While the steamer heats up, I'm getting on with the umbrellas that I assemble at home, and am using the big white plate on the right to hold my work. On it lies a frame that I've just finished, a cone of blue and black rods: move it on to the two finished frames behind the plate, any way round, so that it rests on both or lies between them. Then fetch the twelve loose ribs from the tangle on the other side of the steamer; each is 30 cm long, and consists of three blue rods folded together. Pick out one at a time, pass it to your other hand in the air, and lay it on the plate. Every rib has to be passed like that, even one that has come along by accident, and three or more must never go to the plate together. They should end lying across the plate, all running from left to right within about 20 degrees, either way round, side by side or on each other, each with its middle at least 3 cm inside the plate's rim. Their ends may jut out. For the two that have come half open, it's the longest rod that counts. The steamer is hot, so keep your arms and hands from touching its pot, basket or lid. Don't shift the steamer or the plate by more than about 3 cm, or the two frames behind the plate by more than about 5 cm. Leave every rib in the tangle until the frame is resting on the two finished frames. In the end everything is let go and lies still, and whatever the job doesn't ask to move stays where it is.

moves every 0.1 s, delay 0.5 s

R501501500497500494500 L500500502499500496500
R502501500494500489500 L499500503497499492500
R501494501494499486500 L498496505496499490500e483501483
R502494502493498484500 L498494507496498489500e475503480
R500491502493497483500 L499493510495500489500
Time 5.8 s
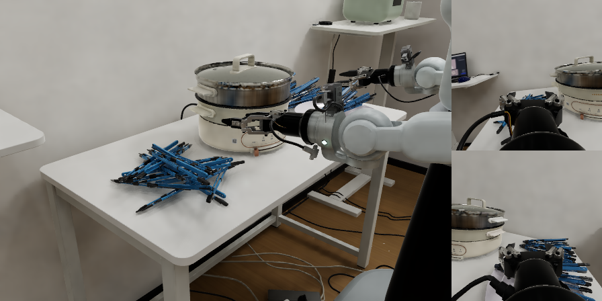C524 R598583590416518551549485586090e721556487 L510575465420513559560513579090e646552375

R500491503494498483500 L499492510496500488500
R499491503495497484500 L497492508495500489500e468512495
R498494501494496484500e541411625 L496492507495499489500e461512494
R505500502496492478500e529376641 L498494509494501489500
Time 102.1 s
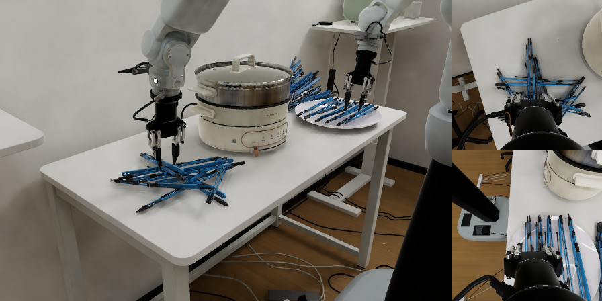C524 R613606578480594471426505567044e669460575 L470612475495600508585500552037e522467438

L501500503
L501500503
hold
hold
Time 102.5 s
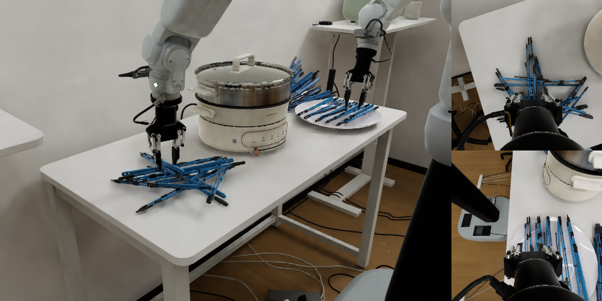C524 R612605578480594471426504567044e670459575 L470614475495600508585500552037e522468438

hold
hold
R500500500500500500512 L500500500500500500463
R500500500500500500512 L500500500500500500463
R500500500500500500509 L500500500500500500474
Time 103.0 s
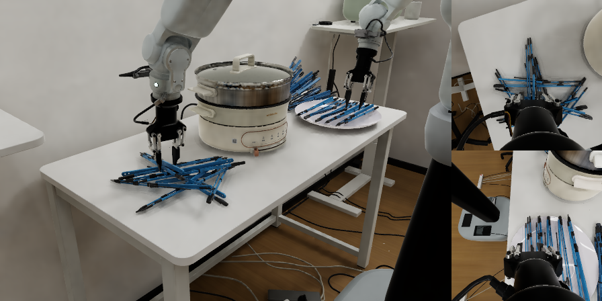C524 R613605578480594471426505567044e670459575 L470614476495599509585500552037e522468438

L500500500500500500478
L500500500500500500478
L500500500500500500478
L500500500
R496493495 L501485499
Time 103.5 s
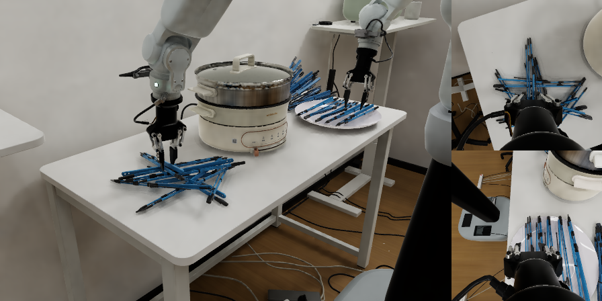C524 R613605577480594471426505567055e670459575 L470614476495599509585500552022e522468438

R491486491501500501500 L501470499
R491487492 L498472499
R488482489501500502500 L501465493501503501490
R484476485502500502500 L506455486500506501490
R479468480502499502500 L507444485502508502490
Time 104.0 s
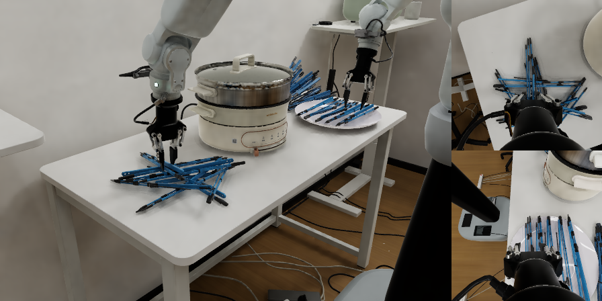C524 R613604577480594471426505567055e670458574 L471613476495600509586499552022e523466438

R478467480502499502500 L511445483503510502490
R477467480502499503500e511484493 L519449484503512501490e515456458
R478468480502499503500e512486493 L524450489503513501490e517460456
R478467479502499503500 L531452497504514501490
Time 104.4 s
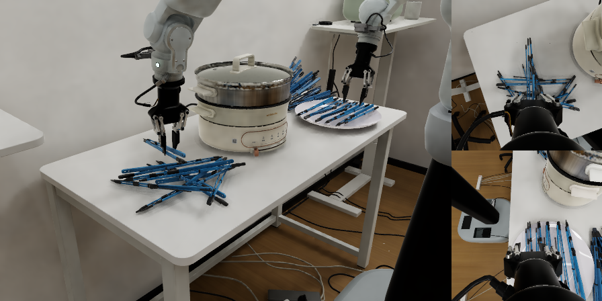C524 R608597572478594473427502568055e672453573 L472598475495599509588501547022e525454434

R478467479502499503500 L533452501504515502490
R478467480502498503500 L537458503503516502490
R479468480503499502500 L540462507503516502490e522475467
R481471482503499502500 L538472511503515501490e516483472
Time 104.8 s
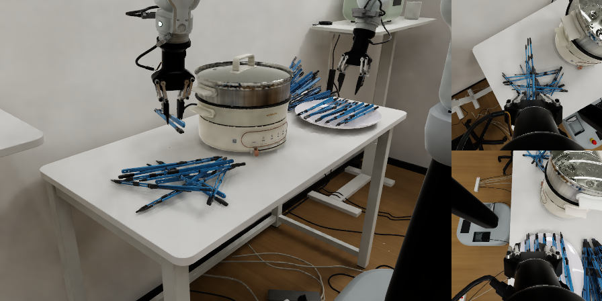C524 R601585565476594476427499568055e674446570 L478577470494599512595502530022e532436423

R482474483502498502500e504492495 L535479516504513500490
R485478487e504495497 L529485513503512501490
R485478486501499502500 L529487514503512501490
R485478486 L530488517503513502490e507494491
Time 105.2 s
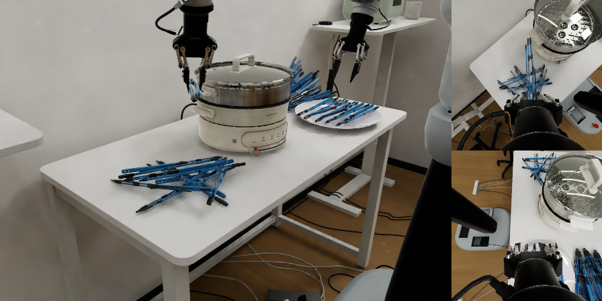C524 R594573557474594478427495568055e677440567 L492560472494598517600505507022e541424412

R486479486502499502500 L529490517502512502490e506496492
R486479487502499502500 L530491518503512501490
R486478485502499502500 L530493518503513501490
R485478487 L529494518502512501490
